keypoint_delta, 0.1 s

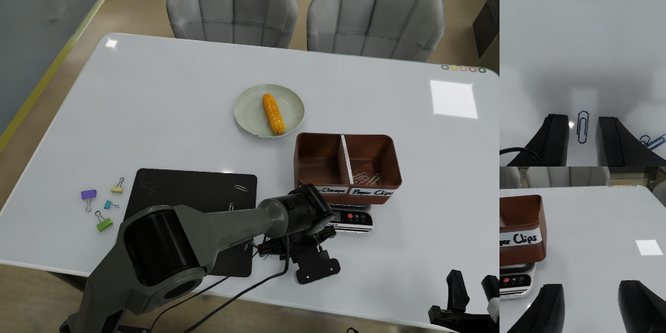R 352 556 128, 16 32 93, 99 -3 -16, 36. L 92 720 231, -3 100 0, -97 -2 -24, 17. Camera 733, 0 85 53, 100 0 0

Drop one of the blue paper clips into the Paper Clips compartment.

R500500500504500499495500501 L500500500505500501496500499
